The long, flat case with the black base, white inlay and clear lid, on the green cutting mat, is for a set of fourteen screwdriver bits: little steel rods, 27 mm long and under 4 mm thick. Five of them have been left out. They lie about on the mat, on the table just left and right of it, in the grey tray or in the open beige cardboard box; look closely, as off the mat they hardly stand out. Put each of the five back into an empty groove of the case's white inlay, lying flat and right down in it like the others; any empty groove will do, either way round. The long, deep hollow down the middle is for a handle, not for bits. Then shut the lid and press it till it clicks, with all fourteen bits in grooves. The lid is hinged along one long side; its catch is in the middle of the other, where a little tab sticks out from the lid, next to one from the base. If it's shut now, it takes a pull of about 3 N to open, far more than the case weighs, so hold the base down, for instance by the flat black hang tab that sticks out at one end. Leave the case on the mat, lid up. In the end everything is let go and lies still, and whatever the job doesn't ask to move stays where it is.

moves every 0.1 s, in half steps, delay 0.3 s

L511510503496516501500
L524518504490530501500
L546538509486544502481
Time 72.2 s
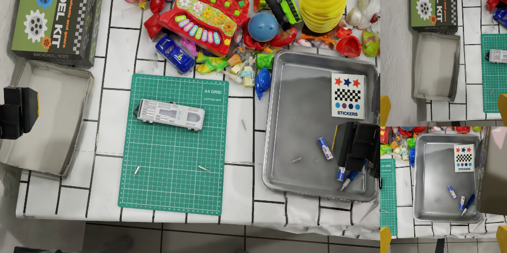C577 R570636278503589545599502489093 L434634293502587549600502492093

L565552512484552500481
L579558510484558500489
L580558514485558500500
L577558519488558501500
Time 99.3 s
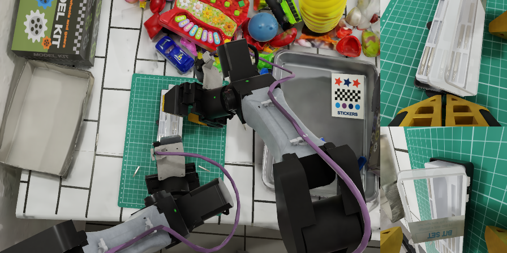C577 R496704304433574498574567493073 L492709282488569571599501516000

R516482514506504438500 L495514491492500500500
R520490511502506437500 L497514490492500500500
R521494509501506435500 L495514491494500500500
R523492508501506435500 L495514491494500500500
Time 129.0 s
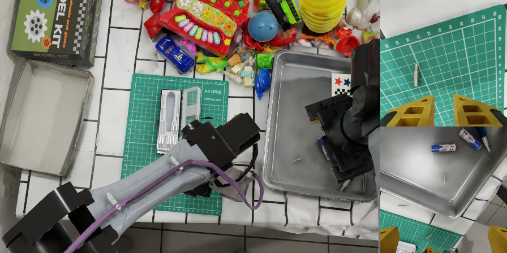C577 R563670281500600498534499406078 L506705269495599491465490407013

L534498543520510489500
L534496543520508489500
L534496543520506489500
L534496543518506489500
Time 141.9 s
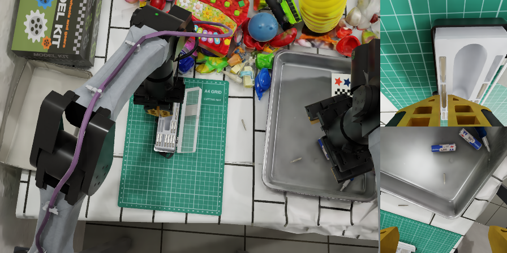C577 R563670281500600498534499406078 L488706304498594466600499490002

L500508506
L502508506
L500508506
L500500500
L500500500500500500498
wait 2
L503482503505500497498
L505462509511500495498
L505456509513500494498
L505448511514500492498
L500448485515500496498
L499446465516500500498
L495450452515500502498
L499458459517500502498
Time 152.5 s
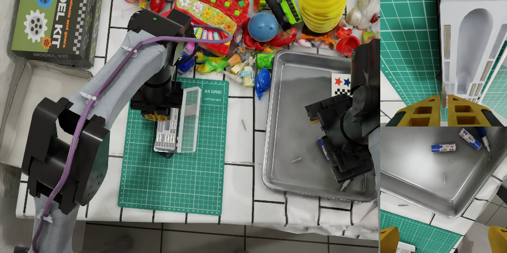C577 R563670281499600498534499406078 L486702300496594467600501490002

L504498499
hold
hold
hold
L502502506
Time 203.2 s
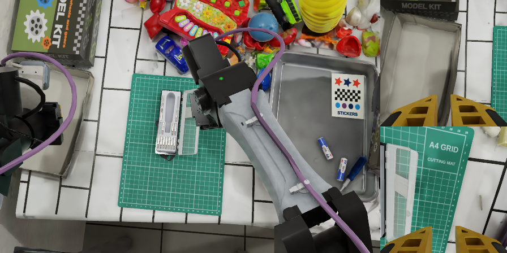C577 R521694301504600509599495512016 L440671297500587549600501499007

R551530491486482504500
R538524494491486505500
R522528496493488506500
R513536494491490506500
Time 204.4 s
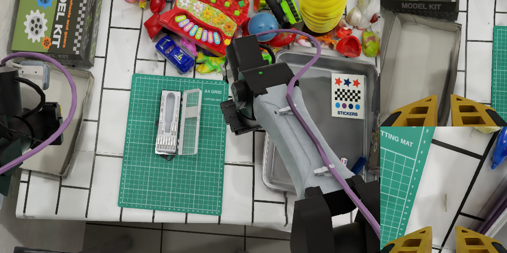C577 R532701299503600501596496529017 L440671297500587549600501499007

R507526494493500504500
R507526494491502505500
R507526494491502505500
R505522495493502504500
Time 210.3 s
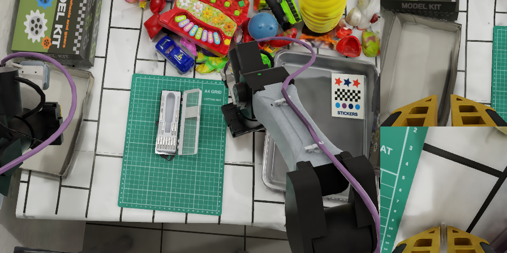C577 R533712300501600499595500532002 L440671297500587549600501499007

R495474503504504501499
R491452505509508502499
R466420513516518504499
R442398522520526505499
R418408528522528505499
R411426530522528505499
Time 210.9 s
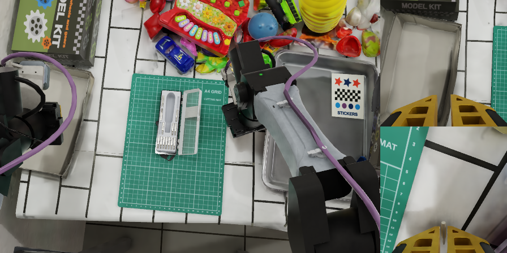C577 R533707299500600501596499529002 L440671297500587549600501499007

R416446526518530504499
R449468520513526501499
R447474527514526498499
R439484529516526498499
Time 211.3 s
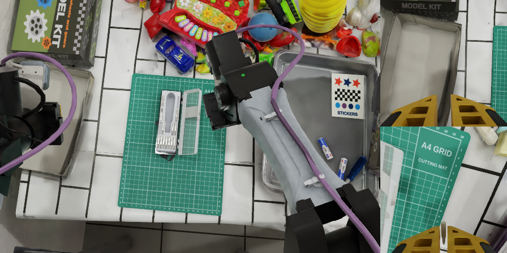C577 R519694302497599511598501521002 L440671297500587549600501499007

R419482536520526497499
R435494534516522498499
R436512532514524496499
R436526532513528494499
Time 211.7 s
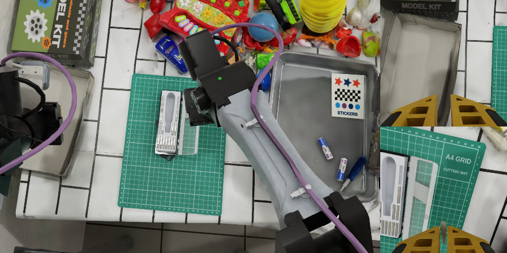C577 R509688304496598518599502512002 L440671297500587549600501499007

R420528536517528493499
R434522532515522496499
R443532526515522496499
R455540524515522496499
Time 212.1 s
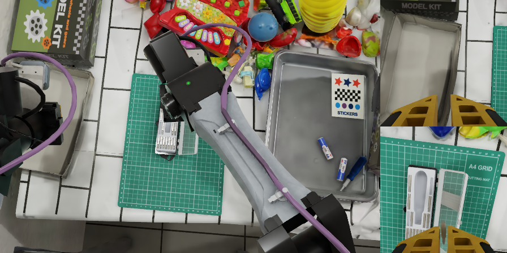C577 R498688305498597522600501503002 L440671297500587549600501499007

R453546525515520496499
R457548516516514498499
R468542513515510500499
R482540511514508498499
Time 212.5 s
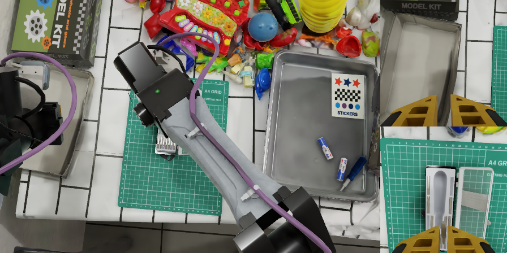C577 R492692303502597524600499496002 L440671297500587549600501499007

R490538509512508497499
R488530509512506499499
R486526508513506501499
R486524508513504501499
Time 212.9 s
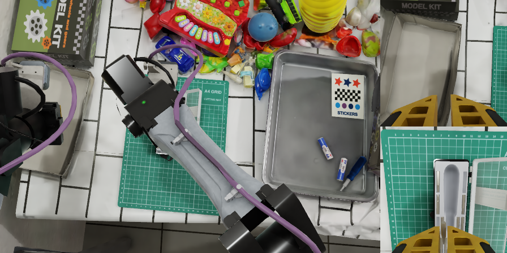C577 R490696301503597525600498494002 L440671297500587549600501499007

R486518508513504501499
R485510512513504501499
R486506516515504500499
R486502518515504500499
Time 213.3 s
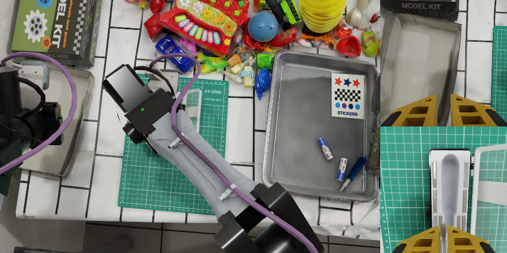C577 R489700299504597524600497493002 L440671297500587549600501499007

R489502520513504501499
R488502518513504501499
R489502520513504501499
R489500520513504501499
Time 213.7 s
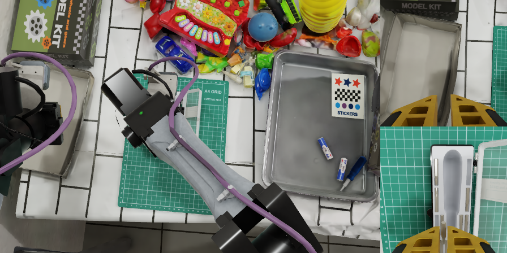C577 R489701299504597525600498493002 L440671297500587549600501499007

R491502515511502501499
R494504510506502500499
R498504507
R499502504
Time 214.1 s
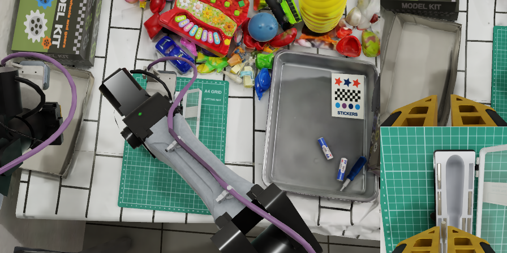C577 R488700300504596528600498492002 L440671297500587549600501499007

hold
hold
hold
hold
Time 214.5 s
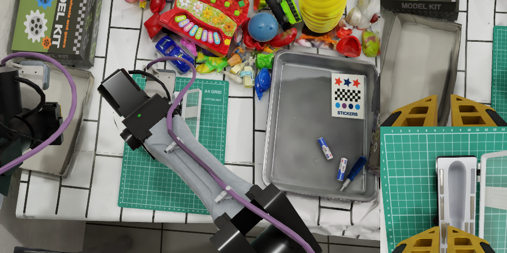C577 R488700301504595531600499491002 L440671297500587549600501499007

hold
hold
hold
hold
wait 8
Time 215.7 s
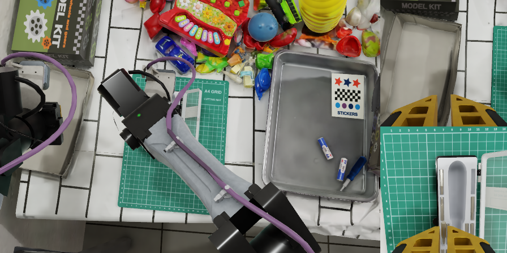C577 R488701301504595530600499491002 L440671297500587549600501499007

hold
R500506494
R499512490498498499499
R499516488495498497499
R500522484495500495499
R501524481495500495499
R501522481495500497499
R502516485
R507514488
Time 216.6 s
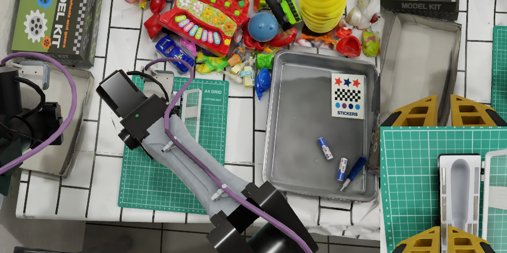C577 R487702300505595529600498492002 L440671297500587549600501499007

R509514487
R509514487
R509514487
R509514487
R507514488
R506510490
R501506496
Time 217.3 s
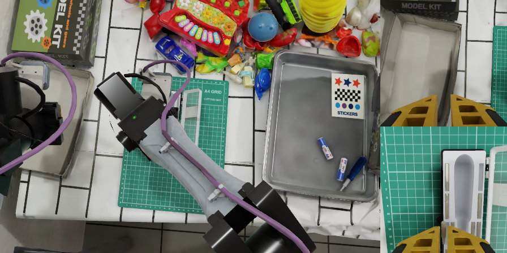C577 R487703300505596529600497492002 L440671297500587549600501499007

hold
hold
hold
R496500499
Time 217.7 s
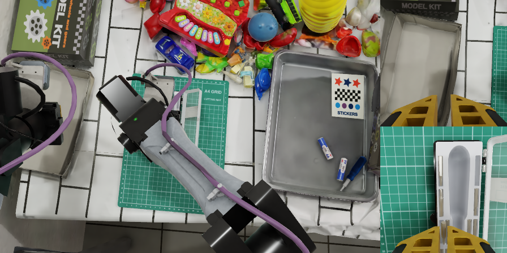C577 R488704299506596528600496492002 L440671297500587549600501499007

R493502496500498500499
R493506496
R497510497498498499499
R499514498
R502514499
R502512499498500499499
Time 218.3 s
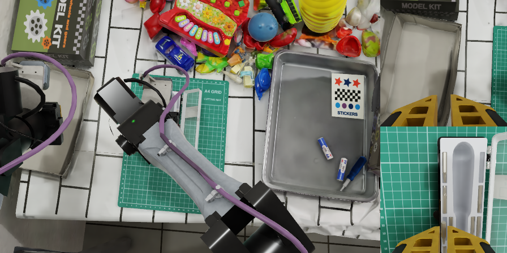C577 R487705298506596527600496493002 L440671297500587549600501499007

R502512499
R502514499497500497499
R502518499
R500500500500500500499
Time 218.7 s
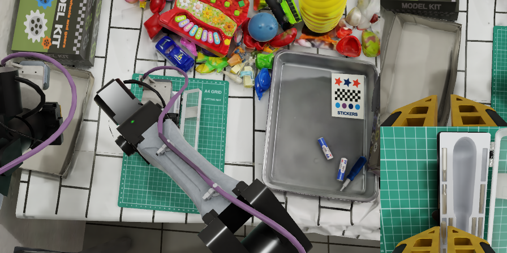C577 R487706297507596527600495492002 L440671297500587549600501499007

hold
hold
hold
R499496498
R501490498
R503490495
R502492493498500499499
R502492491
R502492491
R500496492
R500500494
R500500494
R500500494
R500500494
R500500494
R500500494
R500500494
R500500494
R500500494
R500500494
R500500494
R501500496
R501500496
R501500496
R501500496
R501500496
hold
hold
R501500498498498499514
R501500498498498499507
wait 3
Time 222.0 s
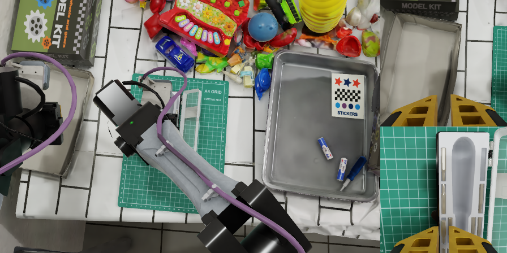C577 R487706297507596526600494493011 L440671297500587549600501499007

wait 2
R503480503
R505464503
R516438506494498510500 L516506512504498499500
R528414513489496522500 L531512523508494500500
R526406520495496526500 L534514526508494500500
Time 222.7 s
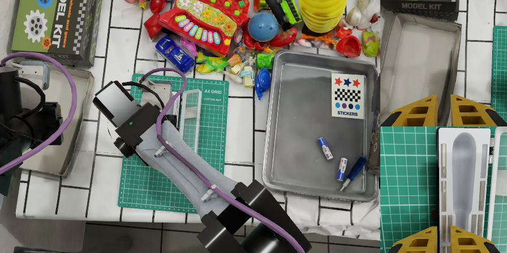C577 R487706296508597525600494493007 L440671297500587549600501499007

R536402536499498529539 L546524527510490499492
R537410538500498531539 L557532526510488499492
R540422535498496532520 L571538527510486499500
R531436531501496527500 L550530526510486499500
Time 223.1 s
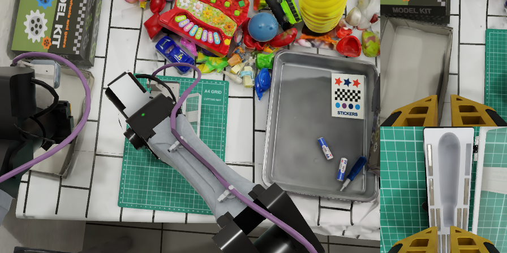C577 R492700294500599515600501494025 L445671298500586551600500499000

R535446532503496526500 L548528516513482501500
R540456533501494529500 L553528505515482500500
R550464534500496531500 L567536495515484500500
R546468531502498524500 L549530497512484499500
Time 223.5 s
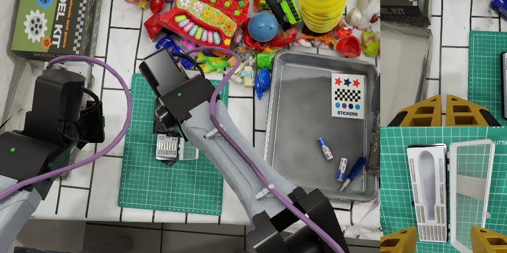C577 R498695297489599509599512494045 L456676300500585553600501500000

R531490523502496524500 L542530495513480501500
R514506521501496527500 L544530488515480500500
R508524523500496531500 L558538478515482502500
R509516533505498526500 L541532483513484501500
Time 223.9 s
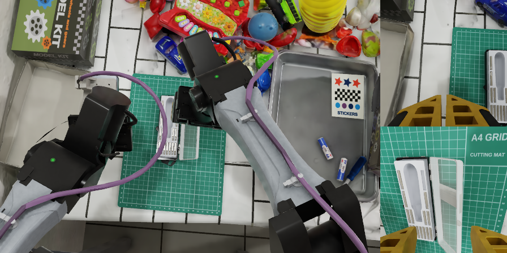C577 R506694300478597504597523491045 L467680297498583556600501502000

R500522537508500521500 L535532483515480500500
R488528534507500517500 L536534478515480500500
R483534531506500515500 L547542467515480502500
R487528530507500513500 L535536474513484501500
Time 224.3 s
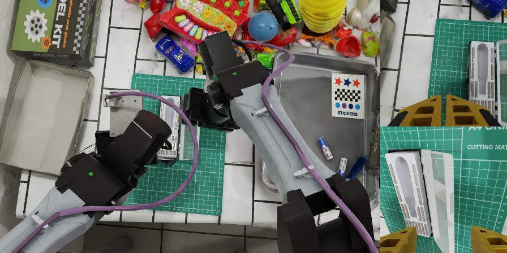C577 R507697299467595498594532491045 L477685292497580560600501504000

R493516529509500510500 L525540477515482500500
R498506530510500508500 L519540476515480500500
R499504529512500505500 L520544474515482502500
R501504529511502503500 L520542474513486503500
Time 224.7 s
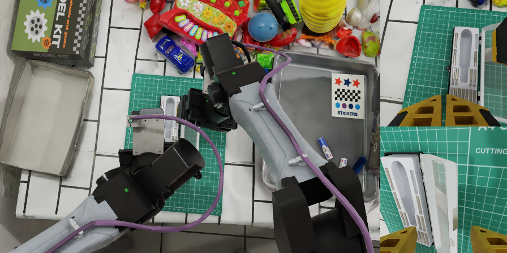C577 R505701299464593496593536490045 L485690286495578562600501506000

R501504529511502503500 L509530485513486503500
R502504524509502502500 L500528492513486503500
R505504517 L495528495511488503500
R505502509 L493528496509490504500
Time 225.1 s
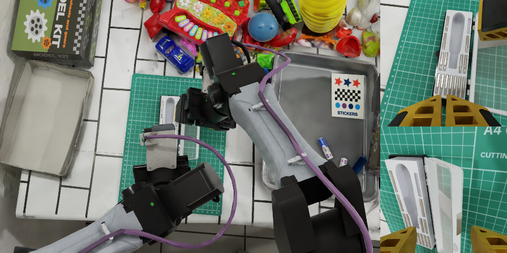C577 R504701301462592498592538492045 L490696281492576565599501511000

R503500505 L491526496509492504500
L491524496510494506500
L490524494508494506500
L490526494508494506500
